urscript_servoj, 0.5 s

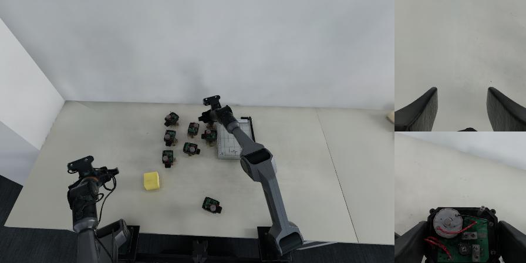R joints 25 142 -123 -4 38 9, 578 -46 53, 57 19 -80, 31 -95 0, 64. L joints 25 44 -29 -2 40 1, 197 386 171, 58 28 -76, 44 -90 -1, 46. Camera -94 -2 937, 54 2 -84, 4 -100 0
servoj([0.4294, 2.4858, -2.1495, -0.0673, 0.6683, 0.1532]) # right
rq_move(90) # right
servoj([0.4388, 0.7663, -0.5099, -0.0263, 0.6911, 0.0188]) # left
rq_move(138) # left

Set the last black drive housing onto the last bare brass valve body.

servoj([0.4343, 2.4981, -2.1359, -0.0731, 0.6338, 0.1647]) # right
rq_move(125) # right
